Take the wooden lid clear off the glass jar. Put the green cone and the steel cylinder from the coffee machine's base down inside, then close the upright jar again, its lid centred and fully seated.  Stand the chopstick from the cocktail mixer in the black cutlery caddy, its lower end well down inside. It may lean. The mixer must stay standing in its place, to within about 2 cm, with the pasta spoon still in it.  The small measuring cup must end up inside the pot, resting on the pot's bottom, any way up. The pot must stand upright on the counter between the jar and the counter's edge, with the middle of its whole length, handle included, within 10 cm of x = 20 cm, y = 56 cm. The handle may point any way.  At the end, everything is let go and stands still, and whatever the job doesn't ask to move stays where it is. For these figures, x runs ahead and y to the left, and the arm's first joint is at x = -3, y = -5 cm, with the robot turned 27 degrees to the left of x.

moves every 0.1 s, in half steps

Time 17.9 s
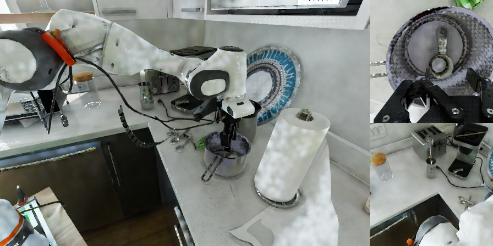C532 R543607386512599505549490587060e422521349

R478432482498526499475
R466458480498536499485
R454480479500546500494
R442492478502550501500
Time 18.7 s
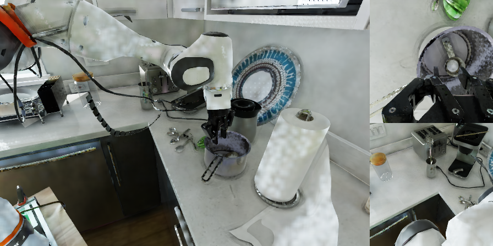C532 R530599382512599506579487559039e410510343

R454494479503540495500
R470494482502530494500
R477494486501524496500
R483494487499522496500
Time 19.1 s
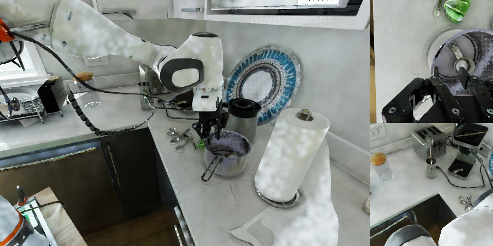C532 R524599381512599507587486548039e405506339

R487494486500522494500
R489494487500524494500
R489492487500524494500
R489492487500522494500
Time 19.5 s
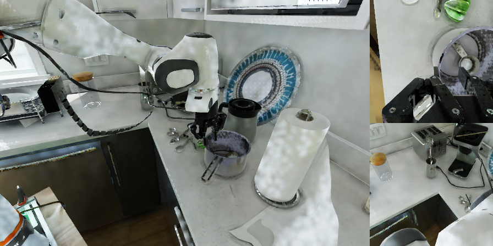C532 R522599380513599507590485541039e403504338

R495492488500516494500
R500492492499512496500
R505492491497508495500
R508494492497508495500
